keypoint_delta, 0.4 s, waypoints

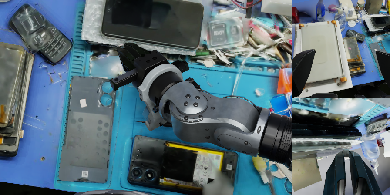R -23 794 144, -52 62 59, -85 -27 -45, 6. L -293 588 11, 29 58 76, 94 -2 -34, 82. Camera 860, 1 100 9, 100 -1 0

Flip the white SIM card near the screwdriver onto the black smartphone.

R509498513524480529531493533
